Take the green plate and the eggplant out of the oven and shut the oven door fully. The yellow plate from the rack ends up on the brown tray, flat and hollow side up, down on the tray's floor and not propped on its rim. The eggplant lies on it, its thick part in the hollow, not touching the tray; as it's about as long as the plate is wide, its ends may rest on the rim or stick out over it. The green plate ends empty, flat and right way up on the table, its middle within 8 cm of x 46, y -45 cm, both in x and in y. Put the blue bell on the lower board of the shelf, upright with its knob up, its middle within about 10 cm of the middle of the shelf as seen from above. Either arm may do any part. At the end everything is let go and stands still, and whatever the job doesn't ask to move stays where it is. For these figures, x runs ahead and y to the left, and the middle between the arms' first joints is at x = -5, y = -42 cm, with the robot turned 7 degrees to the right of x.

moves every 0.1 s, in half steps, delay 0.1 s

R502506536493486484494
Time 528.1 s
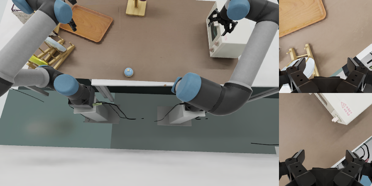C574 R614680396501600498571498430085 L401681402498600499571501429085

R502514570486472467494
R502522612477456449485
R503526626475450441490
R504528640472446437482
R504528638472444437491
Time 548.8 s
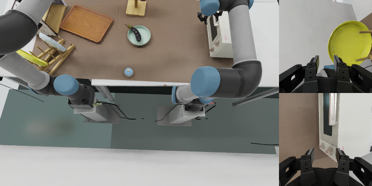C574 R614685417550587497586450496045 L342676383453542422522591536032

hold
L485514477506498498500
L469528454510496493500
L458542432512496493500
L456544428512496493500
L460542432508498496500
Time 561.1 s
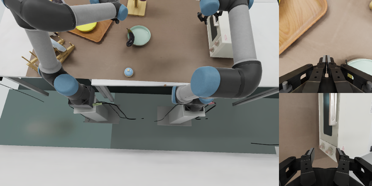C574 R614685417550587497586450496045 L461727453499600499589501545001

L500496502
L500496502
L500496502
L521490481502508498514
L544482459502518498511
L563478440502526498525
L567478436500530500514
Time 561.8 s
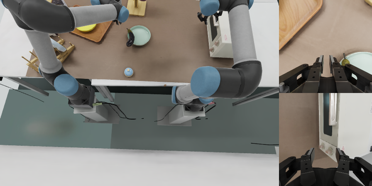C574 R614685417550587497586450496045 L467725447500600500593500537014

L566478434500530500528
L566476432500530500516
L566478432500530500528
L566478432500530500516
L557482443500526500522
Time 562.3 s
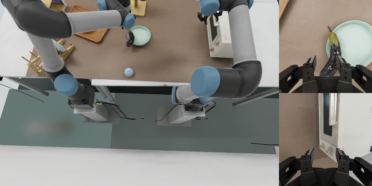C574 R614685417550587497586450496045 L483720432500600500599500514055

L545486453502522500510
L525494475500512500508
L509498487
hold
hold
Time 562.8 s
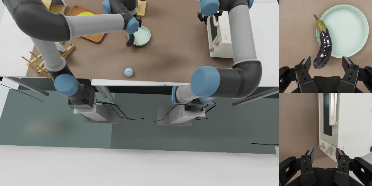C574 R614685417550587497586450496045 L488718427500600500600500505065

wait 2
L500528496500510500500
L500558494500520500500
L498586494500526500500
L498594494500522502500
L498588496500514502500
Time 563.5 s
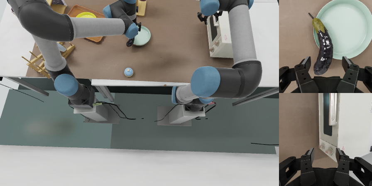C574 R614685417550587497586450496045 L488730426501600501600499492065

L500576496
L500556498
L500548498
L500526500498500500460
L500514500498500500460
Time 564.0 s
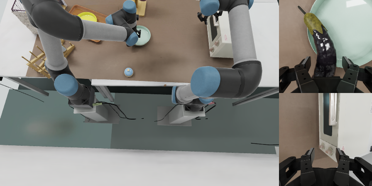C574 R614685417550587497586450496045 L488742426500600501599500489063

L500504500500500500460
L500504500500500500460
L498504500500500500460
L498502500500500500461
L500502502500500500461
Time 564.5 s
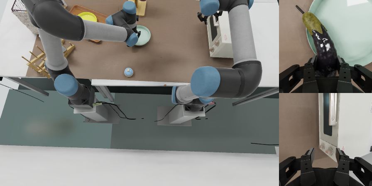C574 R614685417550587497586450496045 L488743426501600500599499489038

L500502502500500502461
hold
hold
L498474500
L496446502
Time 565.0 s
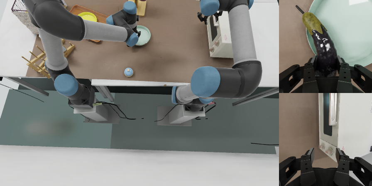C574 R614685417550587497586450496045 L488742426500600500599500489038

L471412516
L448398529502500498490
L407424549508500498490
L385456561512500497490
L366486570512498499490
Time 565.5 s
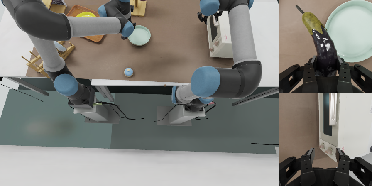C574 R614685417550587497586450496045 L473726433500600504599500489038

L366490570512498497490
L364494570512500497490
L364494570514500497490
L364494570512500499490
L364494570512500499490
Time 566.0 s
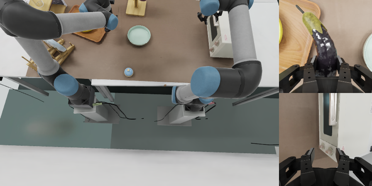C574 R614685417550587497586450496045 L443726449502599513599500490038

L364494568512500499490
L364496568512500499490
L367502566512500499490
L371508565510500499490
L389528558508500500490
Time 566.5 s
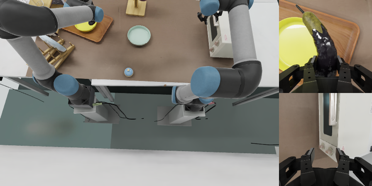C574 R614685417550587497586450496045 L412726464502598522599500489038

L401544552
L432548536
L451538525
L481520513
L490506507
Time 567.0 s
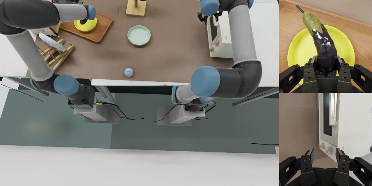C574 R614685417550587497586450496045 L397735472502597523599500489038

L500498504
L500496502
L500496502
L500496502
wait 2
L498526502
L498554504
L498562502
L500548500
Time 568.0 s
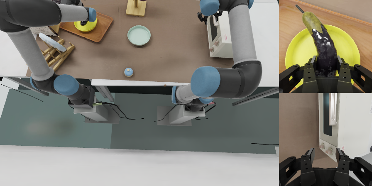C574 R614685417550587497586450496045 L397742473502597524599500489038

L498526498500500500520
L498514498500500500520
L498506496500500500520
L500506496500500500513
L500506496
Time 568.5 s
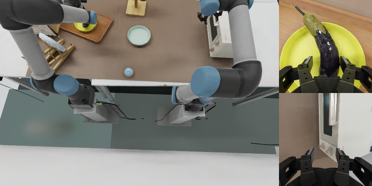C574 R614685417550587497586450496045 L396744473503597524599500489058

hold
hold
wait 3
L500466500
L500430500
L508390496502496500500
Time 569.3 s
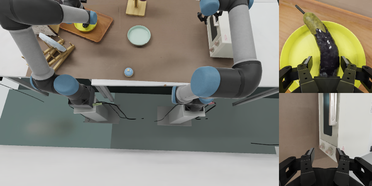C574 R614685417550587497586450496045 L396740472502597524599500489058

L514376491502494502500
L546392463511480509500
L573416440517468515500
L599452416523456521500
L605470412523452521500
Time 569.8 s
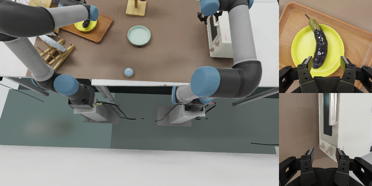C574 R614685417550587497586450496045 L408720462490595531599508508058

L611484406523450523495
L611484406523450521495
L611486404525450521494
L611486404525452521500
L611486402525452523500
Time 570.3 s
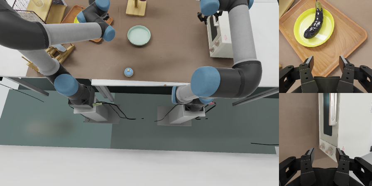C574 R614685417550587497586450496045 L432718440459584537585520549052

L611486402523452523500
L611490402523450521500
L611492400523452521500
L608496396523454519495
L606500394521454521495
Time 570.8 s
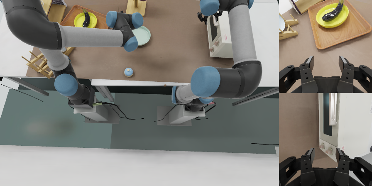C574 R614685417550587497586450496045 L457716416432567529555521581051

L602504392521456519495
L602508388521456519500
L598514384521458517500
L594518383519460517500
L587522381517462517500
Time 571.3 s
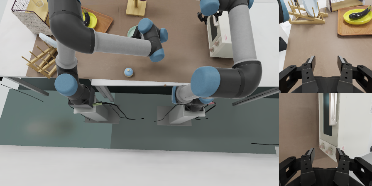C574 R614685417550587497586450496045 L479719391416552512521512597046

L585526377517464517500
L578528383515468515500
L572526392515470513500
L554518421511478509500
L539512444508484506500
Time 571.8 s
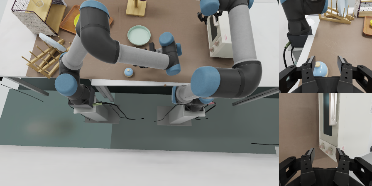C574 R614685417550587497586450496045 L496725365409542494494501600046

L519504473502494502500
L509502487
L504498498
hold
hold
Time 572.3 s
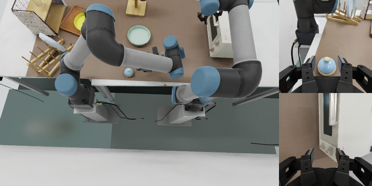C574 R614685417550587497586450496045 L498725362409541492492500600046

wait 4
L484520499500500500495
L466538500500500500495
L450550499500500500494
L448546499
L450538499
L454530499
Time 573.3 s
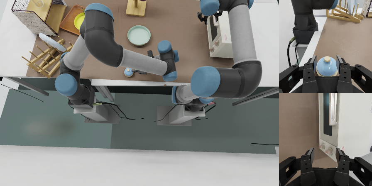C574 R614685417550587497586450496045 L489735361409540492492500600040

L462520500
L468516502
L482508503500500500460
L492500502500500500460
L498496502500500500461
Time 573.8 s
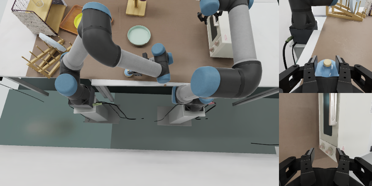C574 R614685417550587497586450496045 L483739361409540492492500600023

L498498502500498498477
L498498502500498498483
L498498502500500498483
L498498502500500500483
hold
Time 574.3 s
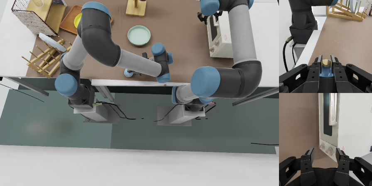C574 R614685417550587497586450496045 L483739361409541492492500600017

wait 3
L496472504
L490444509
L473406526
L458388540
L432398568502502500490
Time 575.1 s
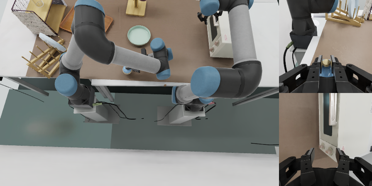C574 R614685417550587497586450496045 L478725365409540492491500600017

L413424583500504500490
L397462600500506500490
L394480602
L392496606500506500490
L392498606
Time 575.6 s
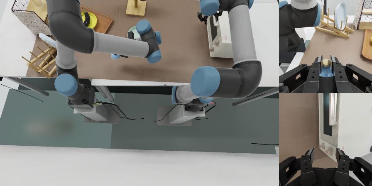C574 R614685417550587497586450496045 L456715387409541495495500600017

L392500606500506500490
L392500606500506500490
L392500604500506500490
L392500604500506500490
L392500604500506500490
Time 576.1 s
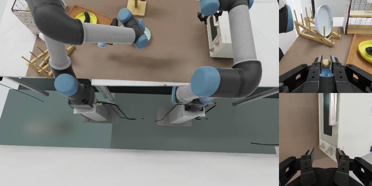C574 R614685417550587497586450496045 L432715411409541499499500600017

L392500606500506500490
L392500604500506500490
L390500604
L390500604500506500490
L392500606500506500490
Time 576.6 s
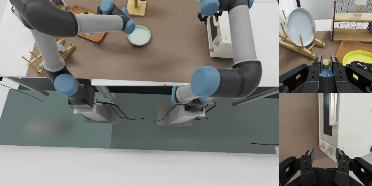C574 R614685417550587497586450496045 L407714435409541503504500600017

L394502604500506502490
L392504604498506502490
L393510598
L393514596500504500490
L397528588
